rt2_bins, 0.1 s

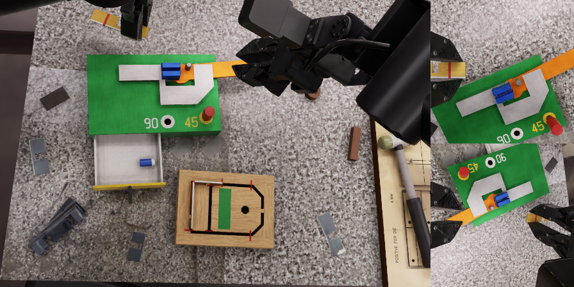R 490 -20 127, 15 41 -90, 99 -4 15, 14. L 510 157 75, -12 -6 -99, -99 2 12, 23. Camera 142 55 866, 28 -9 -96, 30 -94 18

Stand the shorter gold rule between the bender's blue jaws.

0 119 133 129 132 120 135 221 120 124 135 126 136 136 224
